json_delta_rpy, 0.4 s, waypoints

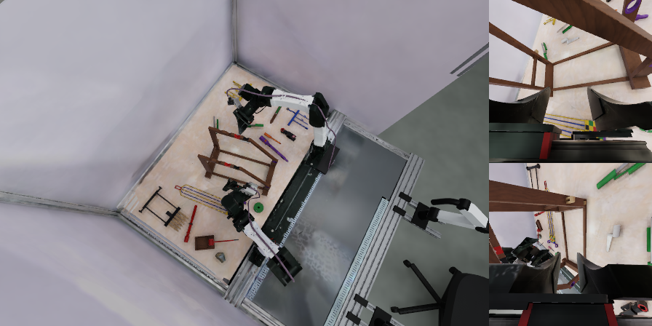R 411 -118 185, 28 70 -65, 11 -70 -71, 34. L 278 120 143, 38 -85 -36, -86 -18 -47, 80. Camera 128 300 1298, 15 -24 -96, -84 -54 1

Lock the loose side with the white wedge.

{"right": {"position": {"x": 7.7, "y": -13.7, "z": -65.6}, "rotation": {"roll": -22.2, "pitch": 6.1, "yaw": 7.6}}, "left": {"position": {"x": 0.1, "y": 0.0, "z": 0.1}, "grip": 0.89}}
